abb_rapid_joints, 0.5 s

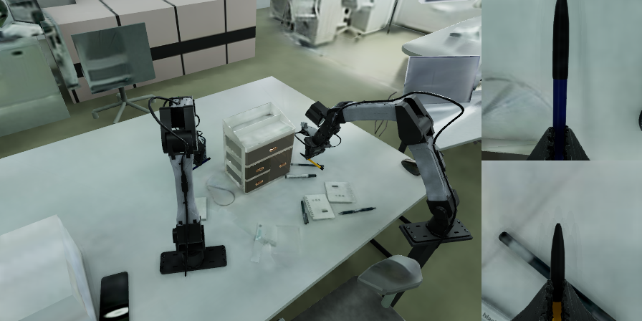R joints 37 128 103 -46 -8 17, 389 -75 43, 16 30 -94, 37 -90 -22, 8. L joints -1 122 101 -76 10 -108, 378 370 70, -12 -17 -98, 94 28 -17, 8. Camera -521 321 832, 76 -10 -65, -13 -99 0
T_ROB_R: MoveAbsJ [37.0,128.2,102.8,-46.1,-8.3,17.2], vmax, fine, tool0;
T_ROB_R: g_MoveTo 7.9;
T_ROB_L: MoveAbsJ [-0.7,121.6,100.7,-76.0,9.9,-107.8], vmax, fine, tool0;
T_ROB_L: g_MoveTo 8.2;

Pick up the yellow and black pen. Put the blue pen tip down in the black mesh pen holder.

T_ROB_R: MoveAbsJ [44.2,114.8,94.6,-50.5,-24.3,60.6], vmax, fine, tool0;
T_ROB_R: g_MoveTo 0.0;
T_ROB_L: MoveAbsJ [6.9,123.4,123.3,-83.0,41.9,-106.4], vmax, fine, tool0;
T_ROB_L: g_MoveTo 0.0;
